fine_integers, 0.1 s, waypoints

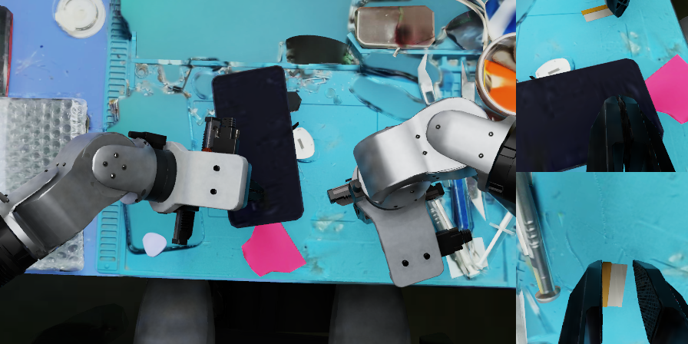R 158 -114 13, -20 -6 -98, -31 95 0, 21. L 173 15 38, -10 -76 -64, -99 13 1, 0. Camera 146 1 715, 7 2 -100, 0 -100 -2
15777,-11351,1272,4675,-28937,430,2095,17277,1530,3844,15802,-17818,7235,0

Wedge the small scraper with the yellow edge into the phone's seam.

15810,-11462,1256,4499,-29023,532,2458,17285,1577,3786,15789,-17811,7212,0
